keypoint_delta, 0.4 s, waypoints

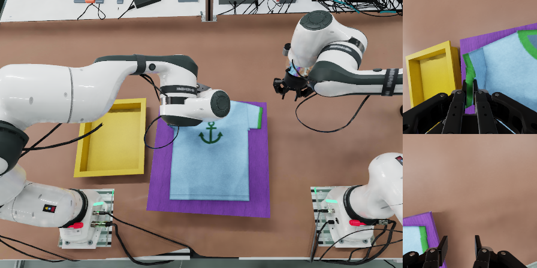R 310 819 424, 14 99 -4, 95 -14 -27, 43. L -128 843 376, -46 83 31, 85 51 -10, 12. Camera 1043, -3 95 32, 100 3 0

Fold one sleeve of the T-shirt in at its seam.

R500500500504499499496501501 L551541508449468505474473501
